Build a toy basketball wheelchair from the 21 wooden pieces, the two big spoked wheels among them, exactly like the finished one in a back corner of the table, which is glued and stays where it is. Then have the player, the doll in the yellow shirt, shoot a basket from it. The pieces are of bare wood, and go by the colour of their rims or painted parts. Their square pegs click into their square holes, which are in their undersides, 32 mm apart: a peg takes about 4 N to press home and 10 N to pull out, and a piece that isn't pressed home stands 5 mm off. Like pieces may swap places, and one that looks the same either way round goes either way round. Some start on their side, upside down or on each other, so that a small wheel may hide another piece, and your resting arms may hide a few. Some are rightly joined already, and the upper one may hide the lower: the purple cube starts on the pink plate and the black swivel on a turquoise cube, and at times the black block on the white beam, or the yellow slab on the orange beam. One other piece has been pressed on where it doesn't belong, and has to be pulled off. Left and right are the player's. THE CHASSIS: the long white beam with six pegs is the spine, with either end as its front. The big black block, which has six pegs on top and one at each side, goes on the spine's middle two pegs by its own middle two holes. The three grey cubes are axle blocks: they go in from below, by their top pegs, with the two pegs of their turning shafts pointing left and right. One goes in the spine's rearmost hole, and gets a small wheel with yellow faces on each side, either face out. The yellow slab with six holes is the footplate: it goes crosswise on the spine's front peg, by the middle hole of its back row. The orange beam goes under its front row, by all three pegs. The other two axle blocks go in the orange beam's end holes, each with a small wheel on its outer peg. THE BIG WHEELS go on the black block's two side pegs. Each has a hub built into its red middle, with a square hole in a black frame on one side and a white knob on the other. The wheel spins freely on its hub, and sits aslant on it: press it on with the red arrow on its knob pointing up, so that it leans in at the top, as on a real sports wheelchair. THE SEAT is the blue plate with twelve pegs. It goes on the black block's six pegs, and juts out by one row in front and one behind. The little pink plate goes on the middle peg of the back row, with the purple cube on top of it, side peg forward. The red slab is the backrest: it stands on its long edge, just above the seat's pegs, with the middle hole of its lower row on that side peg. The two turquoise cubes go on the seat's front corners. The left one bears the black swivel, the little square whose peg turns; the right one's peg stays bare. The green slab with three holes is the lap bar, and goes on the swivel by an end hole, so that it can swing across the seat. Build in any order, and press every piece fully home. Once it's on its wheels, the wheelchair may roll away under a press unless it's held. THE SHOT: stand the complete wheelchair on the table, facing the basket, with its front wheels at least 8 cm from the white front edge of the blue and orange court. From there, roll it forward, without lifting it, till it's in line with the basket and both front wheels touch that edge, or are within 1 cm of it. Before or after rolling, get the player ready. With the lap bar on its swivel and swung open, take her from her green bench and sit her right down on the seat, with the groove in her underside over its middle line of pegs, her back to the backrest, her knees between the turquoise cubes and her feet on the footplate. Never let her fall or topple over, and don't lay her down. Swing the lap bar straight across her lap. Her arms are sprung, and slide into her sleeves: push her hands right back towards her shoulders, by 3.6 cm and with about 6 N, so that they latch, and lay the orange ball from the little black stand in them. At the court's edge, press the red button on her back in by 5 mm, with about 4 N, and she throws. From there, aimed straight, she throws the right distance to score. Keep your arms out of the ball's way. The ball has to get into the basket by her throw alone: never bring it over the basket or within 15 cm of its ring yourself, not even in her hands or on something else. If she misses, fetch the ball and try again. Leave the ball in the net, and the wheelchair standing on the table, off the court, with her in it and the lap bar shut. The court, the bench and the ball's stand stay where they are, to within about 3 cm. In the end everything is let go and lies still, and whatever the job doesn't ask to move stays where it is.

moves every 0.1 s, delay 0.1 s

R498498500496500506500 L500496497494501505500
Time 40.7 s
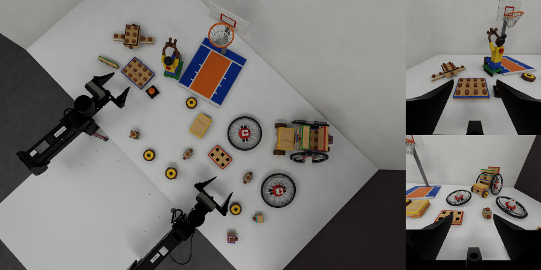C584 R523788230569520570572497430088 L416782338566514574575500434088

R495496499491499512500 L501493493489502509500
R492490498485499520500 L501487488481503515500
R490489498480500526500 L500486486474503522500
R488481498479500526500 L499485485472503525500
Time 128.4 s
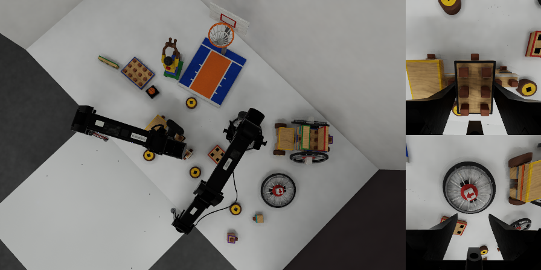C584 R544789275514599494593485466068 L470795274513598516577501436063

L500502500
hold
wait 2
L498504500
L495507501501499502490
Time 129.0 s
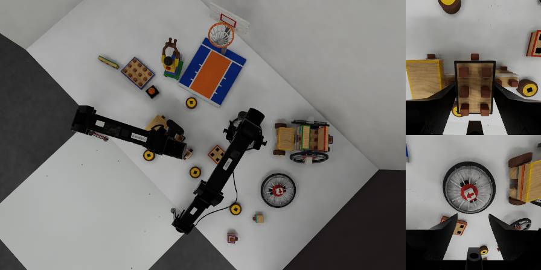C584 R544789275514599494593485466068 L470796274513598516577500436063

L493508501501499503490
L492510502502499504490
L490512503502500506490
L488513504502500507490
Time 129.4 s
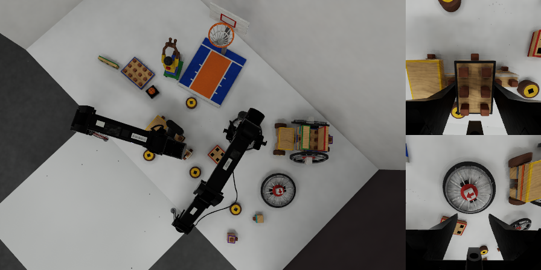C584 R544789275514599494593485466068 L469797274513598516577500437063

L487515504502500508490
L485517504503500509490
L483520505503500510490
L481522506503500511490
L481521506503500510490
L482520505503500510490
L488513504501500507490
L493506503500500504490
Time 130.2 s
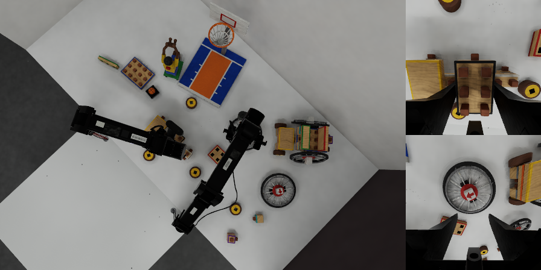C584 R544789275514599494593485466068 L469797274513598517577500436063

L498501501500500502490
L503496500499500499490
L502497500
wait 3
R506498486500506500500 L500495500
R512497473501512501500 L500492499
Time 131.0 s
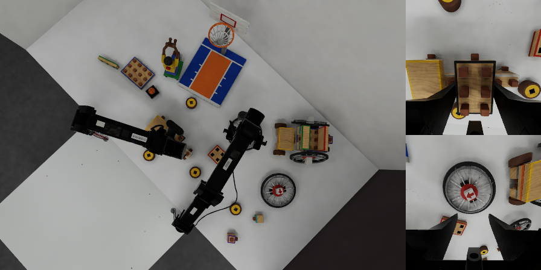C584 R544789275513599493593485466068 L469797274513598516577500437063

R518494452502521502500 L500487500
R520493439504527502500 L499483500
R515495431504531502500 L498487500
R509497431504531501500 L498492500
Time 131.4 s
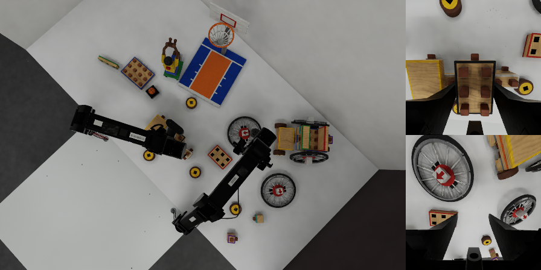C584 R551787254508599492580489441068 L470793274514598516577500437063

R499501432505532502500 L498497500
R493503432505532501500 L499498499
R484507434505533501500
R478510436505534501500
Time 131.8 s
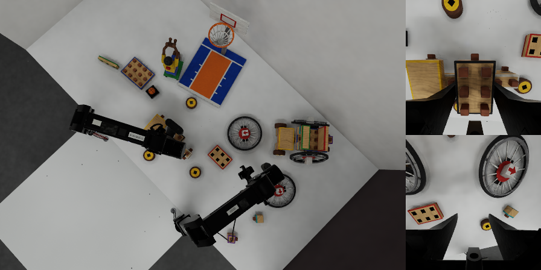C584 R549788226502600494548494412068 L469792274513598516577500437063

R473515443505533501500
R470519450504531500500
R479518470503520500500
R490515486502511499500
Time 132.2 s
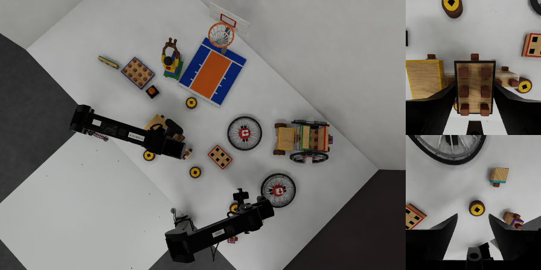C584 R538794204498600498509499400068 L469792274513598516577500436063

R499508497502504498500
R501502499
hold
hold
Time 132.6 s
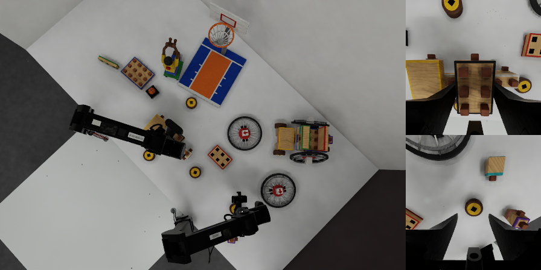C584 R537797202499600501503501400068 L469791274513598516577500436063

hold
hold
hold
hold
hold
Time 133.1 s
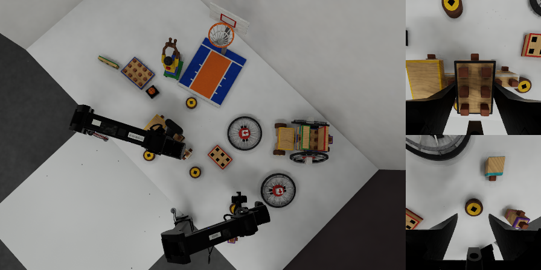C584 R537797202499600501503501400068 L469791274513598516577500437063

R499514499
R498529498
R500528499
R503521500
R503513500
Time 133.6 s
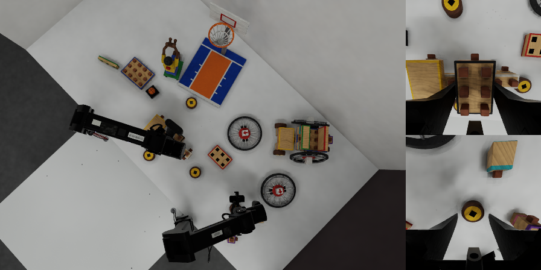C584 R535806202498600501502501400068 L469791274513598516577500437063

R502510500
R502505500
R501502500
hold
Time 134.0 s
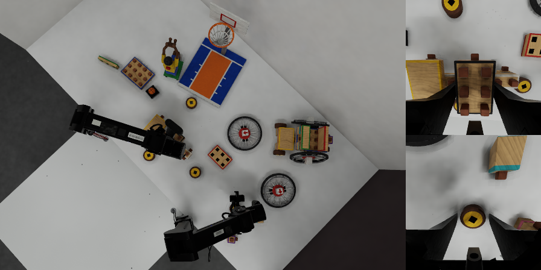C584 R536809202499600501502501400068 L469791274513598516577500437063

hold
R500501500499500500460
R500501500499500500460
R500500500499500500460
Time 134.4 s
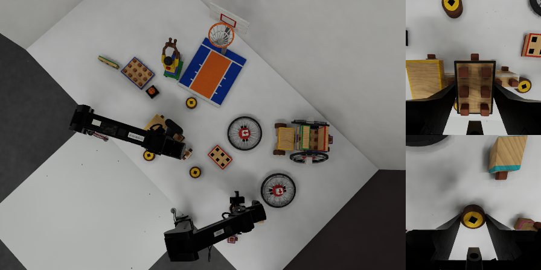C584 R536810202499600501502501400051 L469791274513598516577500437063

R500500499499500500460
R500500499500500500460
R500500499500500500460
R500493501 L503498499498497500490
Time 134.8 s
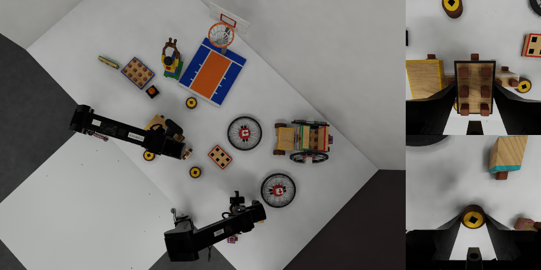C584 R536810202499600501502501400051 L469791274513598516577500437063

R500485502 L505495497496494499490
R498475519509495495490 L510491493490487498490
R494470536517491491490 L512488490485482498490
R487466555526485488490 L514484488482478498490
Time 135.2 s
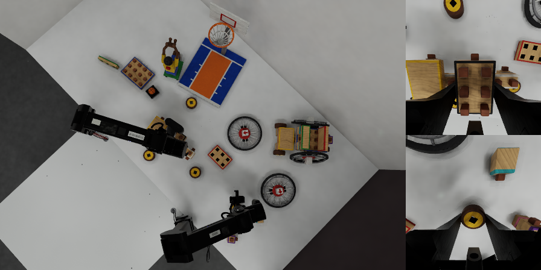C584 R536803205504600506506505400051 L472788273515598511584493446063

R481465563530480487490 L515483487481477498490
R474462563532477487490 L514482487480476499490
R469459560533476488490 L513481487479476500490
R461455552532474489490 L513479487479477501490
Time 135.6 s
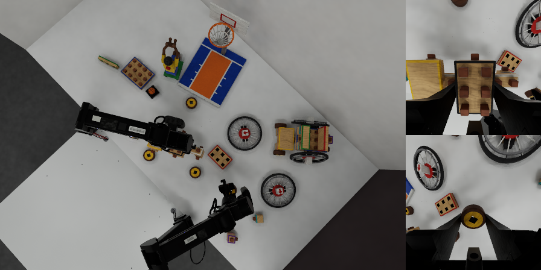C584 R527790227514589544533537413051 L479780270519598495595480475063

R456453547532473489490 L513478487478478501490
R451455538531473489490 L511479488479480502490
R449456531529473490490 L509480489480482502490
R463470524521480493490 L505488491486488502490
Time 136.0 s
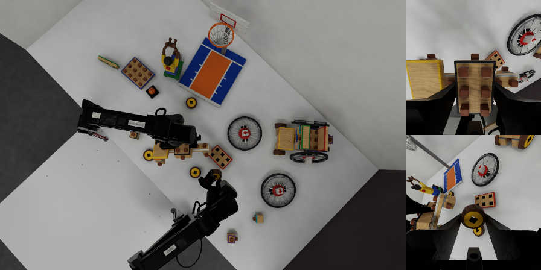C584 R508773244501560580565560454051 L484769267525594477597477511063

R478483519513487496490 L503494492490494502490
R491492511507494498490 L501499493493498502490
R496493505504498498490 L501500494495500501490
R498495502503499499490 L501501494496500501490
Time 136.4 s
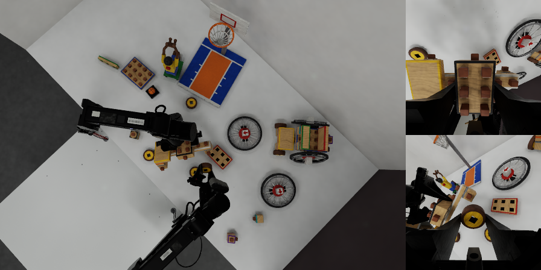C584 R502770248495553585571562466051 L485768267525593474596479518063

R500496502503499499490 L501501494496501501490
R500496502502499499490 L501501494496501501490
R499495502502498498490 L500500494496501501490
R499496501 L500500495497501500490
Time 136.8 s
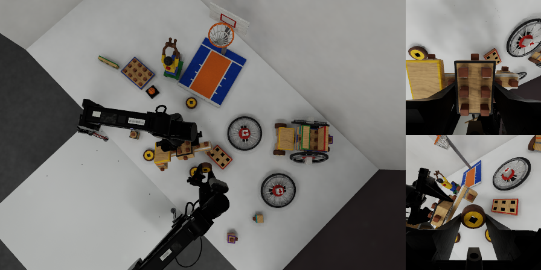C584 R503770248495552585571562466051 L485768266524593473596480518063

R499496501 L500500497
R500497501
R500498501
hold
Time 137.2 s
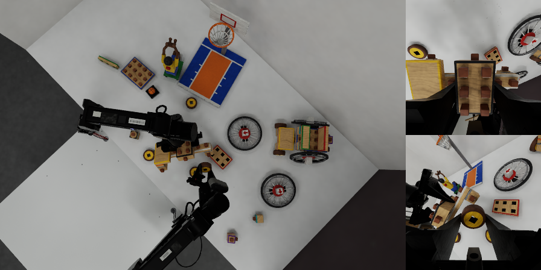C584 R502769249494551586572562468051 L485768265524593471596480518063

hold
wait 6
R502499503500501501490
R504498505
R507498509501501502490
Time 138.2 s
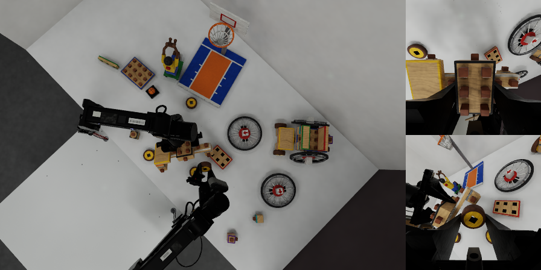C584 R503768250494551586572562469051 L485768265524592471596480518063

R508498512
R508497513500502502490
R508496511500502502490
R507498508
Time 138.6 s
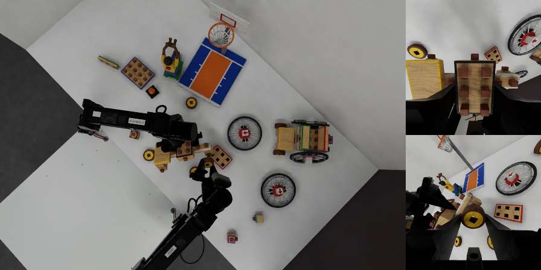C584 R505767254493550586571563469051 L485768265524592471596480518063

R504499505
R503500503
R502501503
R502502502
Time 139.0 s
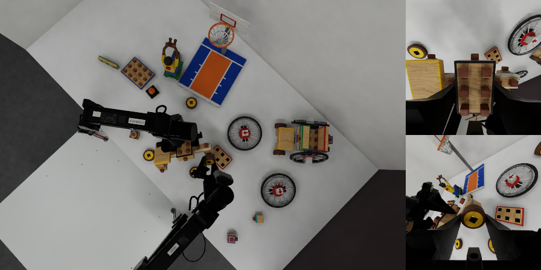C584 R506767256493550586570564469051 L485768265524592471596480518063

R502501501
R501502500
R501502500
R501502500
R501502500
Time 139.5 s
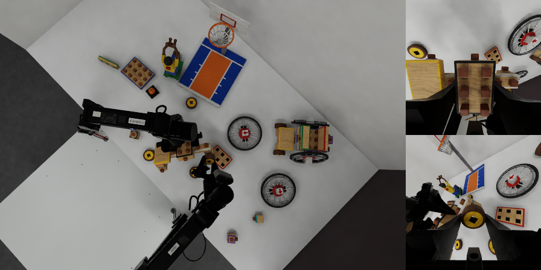C584 R506767256493550586570564469051 L485768265524592471596480518063

R501502500
R501502500
R500502501
R500502502
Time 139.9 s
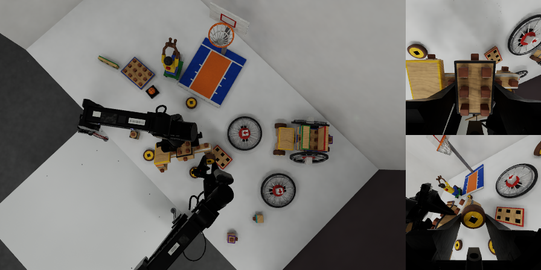C584 R506767257494550586570564468051 L485768265524592471596480518063

R500502502
R500501502
R500501502
R500502502
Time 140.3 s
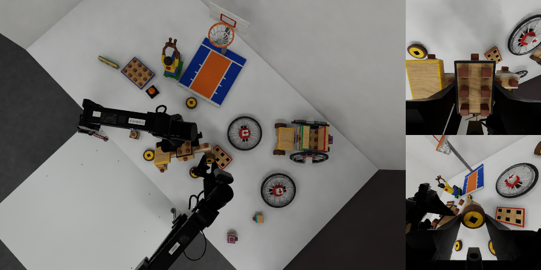C584 R506767257494550586570564468051 L485768265524592471596480518063

R500502502
R500502503
R500501502
hold
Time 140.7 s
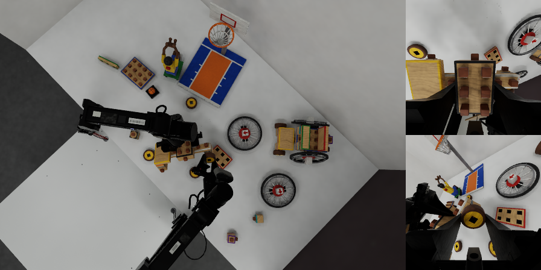C584 R506768258494550586570564468051 L485768265524592471596480518063

hold
hold
R500503502500500501490 L500495493497501499490
R499506504 L500490485495503497490
R498507505 L501486479493505496490
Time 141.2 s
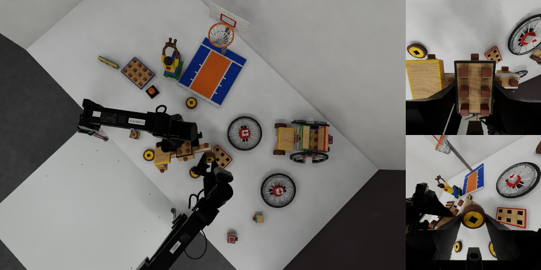C584 R506768259493550586570564468051 L485768265524592471596481518063

R498509505498500502490 L501481471490507495490
R499508503 L502482472490507495490
R499507501 L503485474490507495490
R500507500497501501490 L504485473490508494490
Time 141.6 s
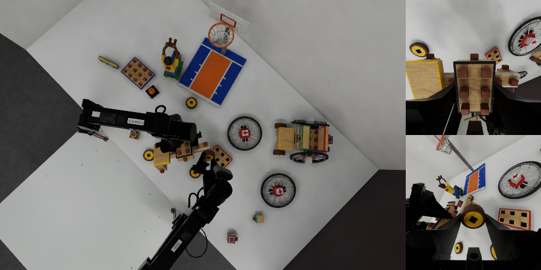C584 R505769260492549587569565470051 L484767265524593471596482520063

R500507499 L504485473490508494490
R500507499 L504485473490508494490
R500507499 L504485473490508494490
R500507499 L504485473490508494490
R501505498 L504489479492507495490
R501503497498501500490 L504492484494506496490
R501502496 L504494487495505496490
R501501496 L503496490496504497490
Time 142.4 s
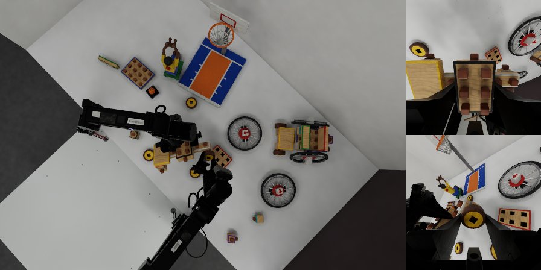C584 R505769260493549587569565469051 L484767265524593471596481520063

R501501496 L503498493497503498490
R501500497 L502499496498502498490
R500500497499500499490 L502501499499501499490
R500499497 L501501501500500500490
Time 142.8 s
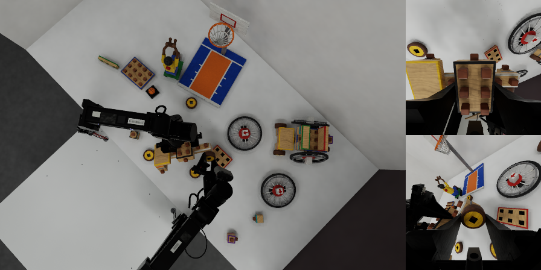C584 R506769259493550586569565467051 L485768265524592470596481519063

R501498497 L501502503501500500490
R500498498 L501502502
L501502502
L500501502
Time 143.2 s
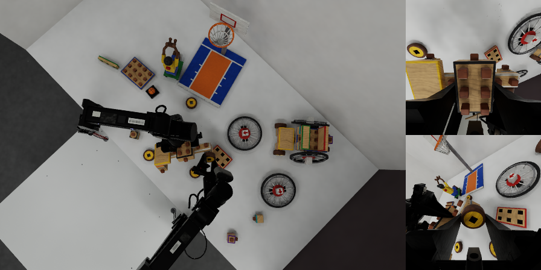C584 R506769258494551586569565467051 L485768265524592470596480518063

hold
hold
hold
hold
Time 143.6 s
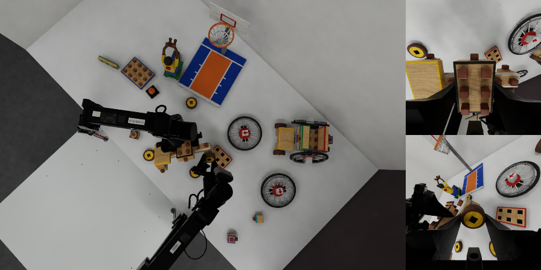C584 R506769258494551586569564467051 L485768265524592470596480518063

R500499499
R500498497
R500498498
hold
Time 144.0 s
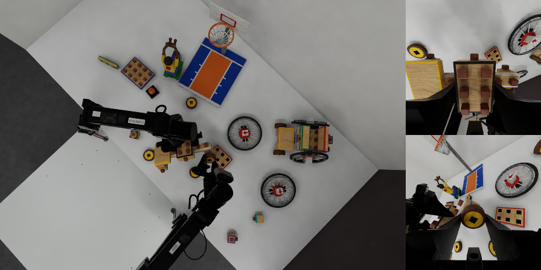C584 R506768258494551586569564467051 L485768265524592470596480518063

hold
hold
hold
hold
hold
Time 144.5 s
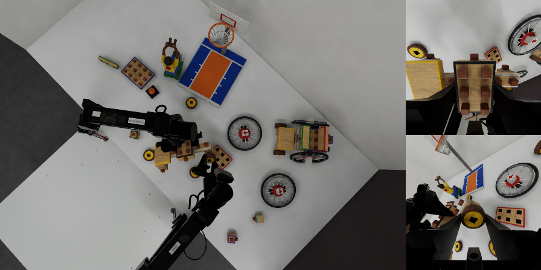C584 R506768258494551586569564467051 L485768265524592470596480518063

hold
hold
hold
R500500499
R500499498
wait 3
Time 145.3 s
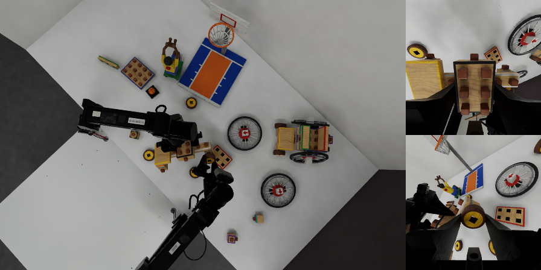C584 R506768257494551586569564467051 L485768265524592470596480518063

hold
R500500500502500500490
R500501500503499501490
R501501500504498501490
R500501500504498501490
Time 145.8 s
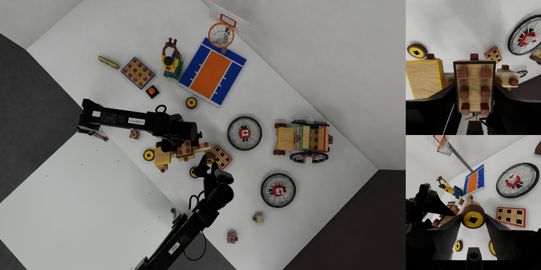C584 R506767257493549587569565469051 L485768265524592470596480518063

R500502501503498500490
R500503502
R500503503
R499503502
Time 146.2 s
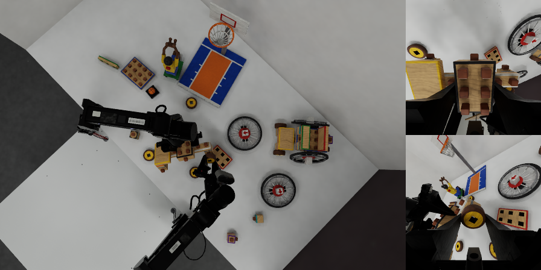C584 R506768257491546589569567473051 L485768265524592470596480518063

R500503502
R500503502
R501503502
R501504502
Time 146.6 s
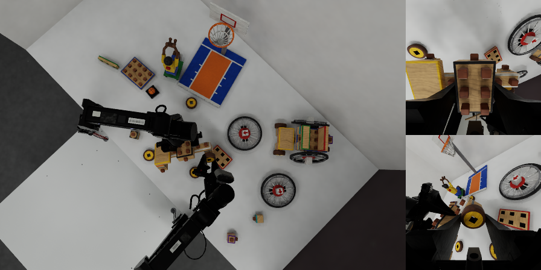C584 R506768258490545589570566474051 L485768265524592470596480518063

R501504502
R501504503
R501504502
R501504501 L501500498
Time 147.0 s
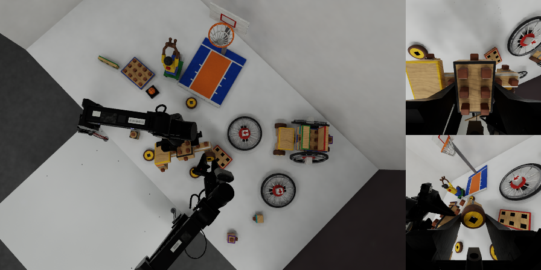C584 R506768259490545589570566474051 L485768266524593471596480519063

R501504500 L501499497
R501504500 L500499497
R501504500 L500499497
R501503500 L500500497
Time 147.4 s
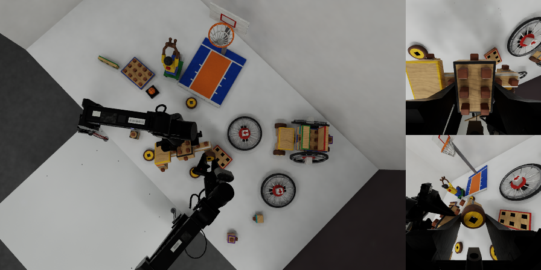C584 R506768259490545589570566474051 L485768266524593472596480519063

R501503500 L501499497
R500503500 L501499498
R500502499 L501499498
L501498498
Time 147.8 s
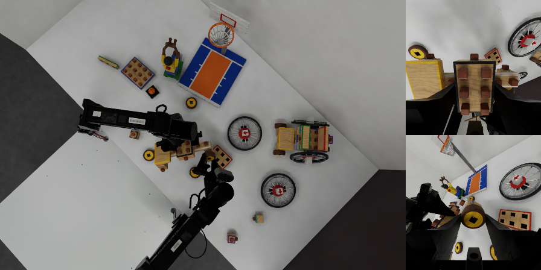C584 R506769259490545589570567474051 L485769266524593472596481519063

L501498498
L501498498
R500500496 L501498498
R501498492 L501499498
R500499495
L499502504
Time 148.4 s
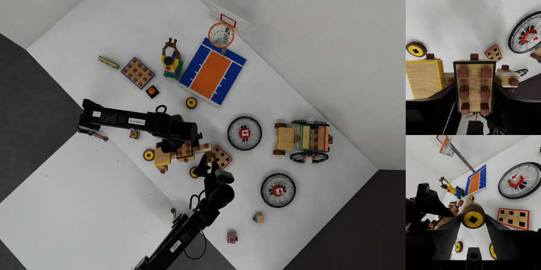C584 R506769258491545589569567473051 L485768264524592468596480518063

R499500501 L499502506503499501490
R499500503 L500502506
R499501502 L500502505
R500503500 L501502504
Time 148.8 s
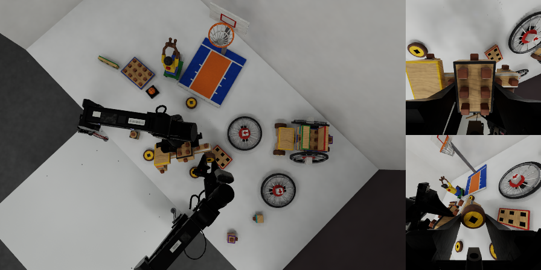C584 R506769258491546589569567473051 L485768264524592469597481517063

R498500500 L500501503
R497498501 L500501503
R499497501 L500500502
R500496501
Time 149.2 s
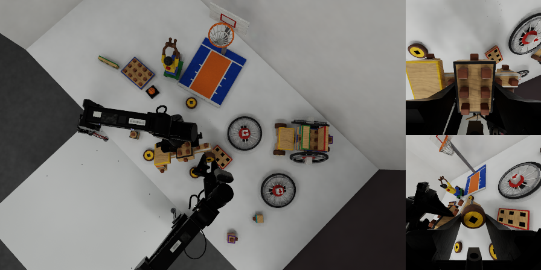C584 R506769258491546588570566472051 L485768265524593470597481517063

R502496501
R503497501
R502498500
R502500499
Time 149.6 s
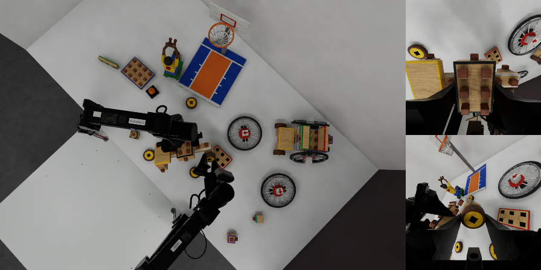C584 R506769259490546588569567473051 L485768265524593471596481518063

R500500501
R498500503
R499499502
hold
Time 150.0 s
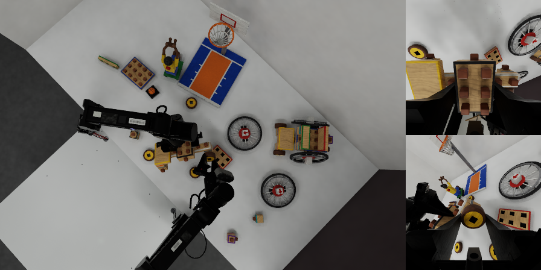C584 R506770259491546588570567473051 L485768265524593471596481518063

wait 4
R500499500500500501490
R499501502 L501495493497501499490
R499503503 L501492487495503498490
R499504503 L501491484494504497490
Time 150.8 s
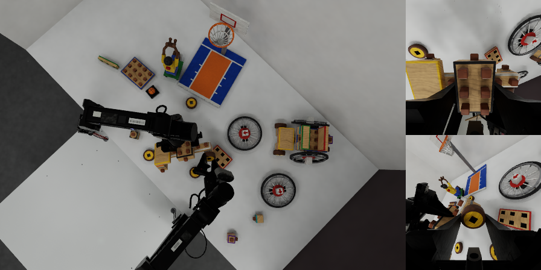C584 R506769259491545589569567473051 L485768265524593471596481518063

R499506503499499501490 L502490481493505496490
R498507503 L502489478492506495490
R498507502 L502487475491506495490
R498507501 L503486473491507495490
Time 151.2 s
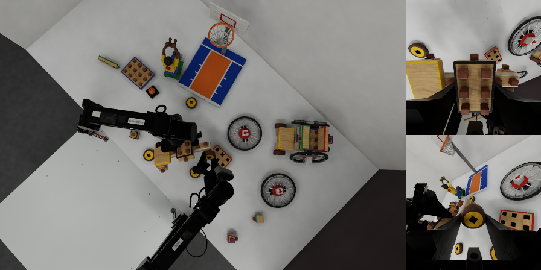C584 R506769261490545589570567474051 L485767265524593471596481519063

R498508501498500502490 L503486472490508495490
R499509502497500502490 L503485470489508494490
R499509501496501501490 L504485470489508494490
R499509500495502500490 L504485469489509494490
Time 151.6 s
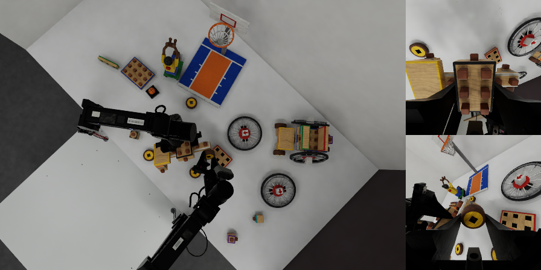C584 R505770261489545589569567475051 L484767266524593472596482521063

R500508499495500501490 L504485469488510493490
R500508498495498503490 L504485469488510493490
R499508498498497503490 L504485469488510493490
R498509498501497503490 L503485469489510494490
